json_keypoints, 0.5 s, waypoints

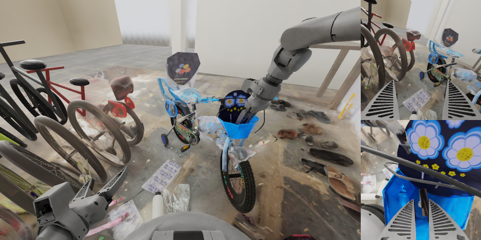R 612 -270 589, 20 18 -96, 46 -88 -7, 32. L 345 263 569, 95 1 -33, 12 -94 32, 119. Base. Camera 40 25 997, 83 0 -56, 0 -100 0
{"right": {"points": [587.4, -291.6, 704.3, 599.9, -246.7, 590.7, 623.8, -292.5, 587.0]}, "left": {"points": [231.6, 262.1, 607.6, 353.4, 198.0, 590.5, 336.7, 328.8, 546.7]}, "base": [0.0, 0.0, 0.000]}

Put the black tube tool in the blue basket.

{"right": {"points": [579.6, -292.9, 776.0, 591.9, -247.8, 662.4, 616.1, -294.1, 658.7]}, "left": {"points": [231.6, 262.0, 607.7, 353.3, 198.0, 590.5, 336.7, 328.8, 546.7]}}
